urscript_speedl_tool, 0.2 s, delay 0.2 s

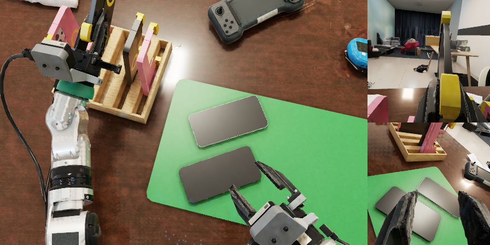R 99 556 95, -58 25 77, 70 -33 64, 46. L -137 509 351, 30 -31 90, 95 -1 -32, 11. Camera 705, 0 95 32, 100 0 0

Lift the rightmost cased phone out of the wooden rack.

speedl(in_tool([0.044, 0.069, -0.001, -0.26, 0.36, 1.00]), a=5) # right
rq_move(103) # right
speedl(in_tool([0.001, 0.232, 0.024, -0.70, 0.13, -0.51]), a=5) # left
rq_move(255) # left
